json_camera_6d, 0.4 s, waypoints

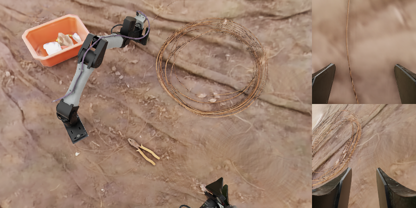R 274 324 1077, 73 -62 27, 55 78 30, 36. L -83 -407 1581, 48 -41 77, 83 50 -25, 86. Camera 1381, 0 -36 -93
{"right": {"position": [0.274, 0.324, 1.077], "rotation": [0.400, 0.074, -0.913, 0.550, 0.778, 0.304], "gripper": 0.036}, "left": {"position": [-0.083, -0.407, 1.581], "rotation": [0.285, -0.762, -0.582, 0.827, 0.502, -0.253], "gripper": 0.086}}

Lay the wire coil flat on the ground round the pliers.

{"right": {"position": [0.274, 0.323, 1.077], "rotation": [0.402, 0.072, -0.913, 0.552, 0.776, 0.305], "gripper": 0.035}, "left": {"position": [-0.060, -0.395, 1.503], "rotation": [0.448, -0.634, -0.630, 0.713, 0.679, -0.176], "gripper": 0.087}}
